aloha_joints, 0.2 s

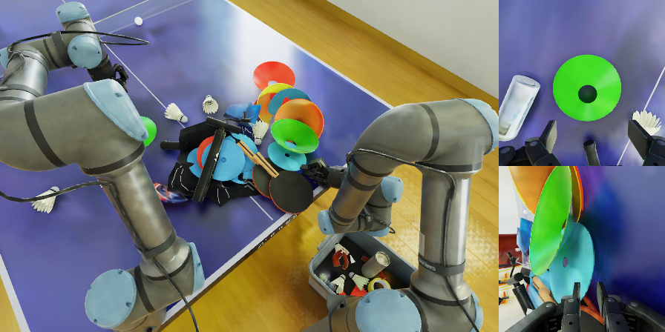R joints -79 -134 -138 54 130 64, 488 -173 28, 49 72 -49, -27 -40 -87, 24. L joints -61 -115 -79 -78 90 -35, 636 507 184, -1 -1 -100, 90 -43 -1, 88. Camera -102 -10 922, 55 4 -83, 7 -100 0
[-1.065, -2.007, -1.371, -1.370, 1.571, -0.617, 1.00, -1.373, -2.333, -2.413, 0.942, 2.260, 1.121, 0.28]

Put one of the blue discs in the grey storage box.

[-1.065, -2.007, -1.371, -1.370, 1.571, -0.617, 1.00, -1.342, -2.337, -2.391, 0.940, 2.237, 1.145, 0.28]
